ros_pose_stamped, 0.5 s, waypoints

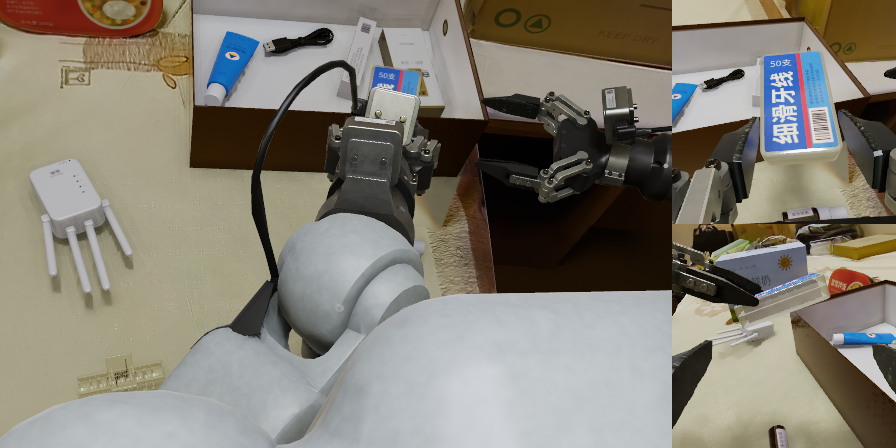R 456 -132 203, 32 94 -14, 93 -34 -16, 98. L 452 -31 212, 81 -33 -49, -29 -94 17, 51. Camera -24 208 829, 49 -24 -84, -12 -97 20
right_pose: {position: {x: 0.4556, y: -0.1324, z: 0.2030}, orientation: {x: -0.647, y: -0.389, z: -0.500, w: 0.424}}
right_gripper: {position: 0.0976}
left_pose: {position: {x: 0.4523, y: -0.0314, z: 0.2124}, orientation: {x: 0.859, y: -0.085, z: 0.484, w: 0.146}}
left_gripper: {position: 0.0507}

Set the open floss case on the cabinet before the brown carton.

right_pose: {position: {x: 0.4580, y: -0.1449, z: 0.1956}, orientation: {x: -0.646, y: -0.434, z: -0.504, w: 0.373}}
right_gripper: {position: 0.0984}
left_pose: {position: {x: 0.4546, y: -0.0609, z: 0.2063}, orientation: {x: 0.879, y: -0.131, z: 0.448, w: 0.101}}
left_gripper: {position: 0.0388}
